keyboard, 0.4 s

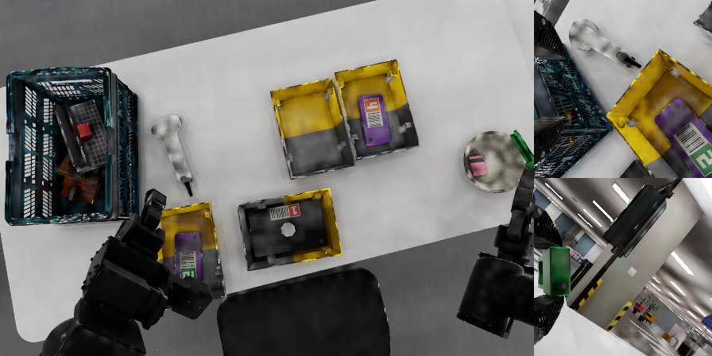R 526 727 89, 27 -12 96, 65 75 -9, 50. L -235 672 18, -25 87 42, -64 18 -75, 63. Camera 853, -1 99 12, 100 1 0

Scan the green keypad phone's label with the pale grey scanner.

R> a2 w2 x42 L> d25 f15 w32 i4 e10 j8 x6
